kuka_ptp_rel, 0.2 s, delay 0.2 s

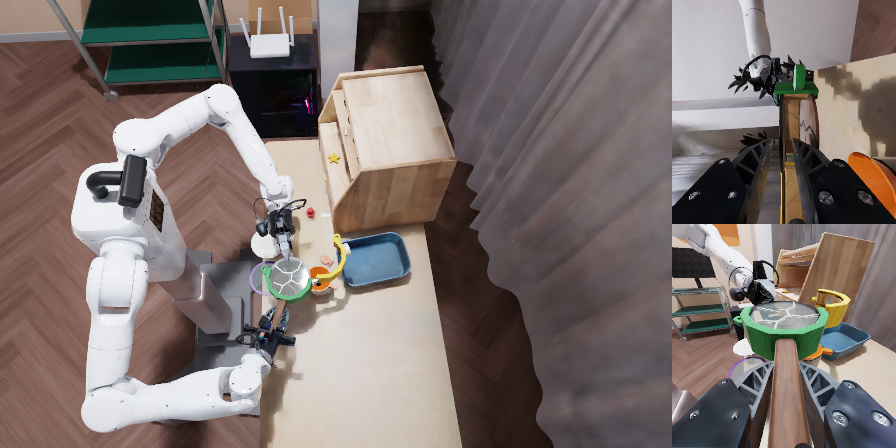R joints -113 -32 105 -104 39 5 67, 352 -221 191, 30 88 -37, 94 -33 -1, 24. L joints 16 -44 22 -97 34 -21 31, 384 -71 221, 10 -99 -6, 3 6 -100, 21. Camera 472 -586 1431, 5 46 -89, 100 -9 1

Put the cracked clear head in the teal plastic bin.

R: GRIP(0.0)
L: PTP_REL {A1 0.03, A2 -0.10, A3 -0.03, A4 -0.01, A5 -0.03, A6 0.06, A7 -0.05}
L: GRIP(22.0)
